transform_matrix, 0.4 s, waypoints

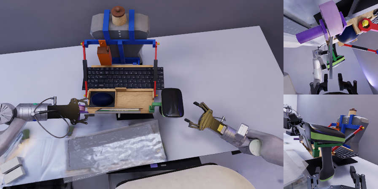R 305 -215 123, 66 73 17, 71 -68 16, 68. L 374 159 193, -5 -92 -39, 91 -20 37, 24. Camera 124 29 848, 38 -9 -92, -22 -98 0
right matrix: -0.231 0.712 0.663 0.305 -0.013 -0.683 0.730 -0.215 0.973 0.160 0.167 0.123; gripper: 0.068
left matrix: 0.415 0.909 -0.049 0.374 0.334 -0.202 -0.921 0.159 -0.846 0.366 -0.388 0.193; gripper: 0.024

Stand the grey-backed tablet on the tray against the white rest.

right matrix: -0.231 0.713 0.662 0.305 -0.006 -0.682 0.732 -0.215 0.973 0.166 0.162 0.123; gripper: 0.069
left matrix: 0.415 0.909 -0.043 0.377 0.344 -0.201 -0.917 0.183 -0.842 0.366 -0.396 0.200
